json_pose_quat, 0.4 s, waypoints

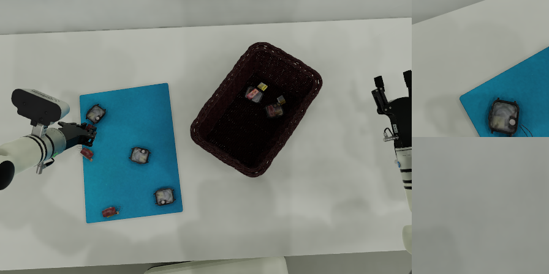R 419 -406 195, 97 8 21, 10 -99 -10, 60. L 446 257 53, 43 -26 -86, -52 -85 -1, 19. Camera 158 14 912, 26 -3 -96, -13 -99 0
{"right": {"position": [0.419, -0.406, 0.195], "rotation": [0.071, -0.628, 0.006, -0.775], "gripper": 0.060}, "left": {"position": [0.446, 0.257, 0.053], "rotation": [0.067, 0.929, -0.263, 0.253], "gripper": 0.019}}

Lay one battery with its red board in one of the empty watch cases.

{"left": {"position": [0.444, 0.266, 0.047], "rotation": [0.073, 0.926, -0.273, 0.251], "gripper": 0.007}}
